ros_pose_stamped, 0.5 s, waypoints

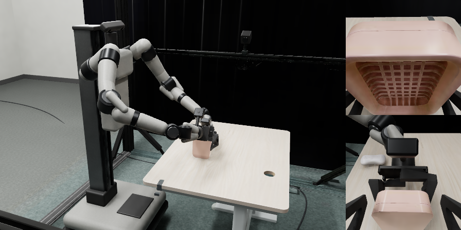R 484 -70 145, 0 94 -33, 100 0 1, 89. L 482 -46 54, -1 -93 -36, -100 2 -1, 85. Camera 817 -1391 724, -32 88 -34, 94 34 0
right_pose: {position: {x: 0.4836, y: -0.0696, z: 0.1450}, orientation: {x: -0.577, y: -0.578, z: -0.411, w: 0.405}}
right_gripper: {position: 0.0887}
left_pose: {position: {x: 0.4819, y: -0.0455, z: 0.0541}, orientation: {x: 0.577, y: -0.589, z: 0.399, w: 0.402}}
left_gripper: {position: 0.0853}

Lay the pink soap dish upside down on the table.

right_pose: {position: {x: 0.4817, y: -0.0612, z: 0.1390}, orientation: {x: -0.580, y: -0.580, z: -0.405, w: 0.405}}
left_pose: {position: {x: 0.4801, y: -0.0466, z: 0.0506}, orientation: {x: 0.577, y: -0.581, z: 0.404, w: 0.408}}
left_gripper: {position: 0.0796}
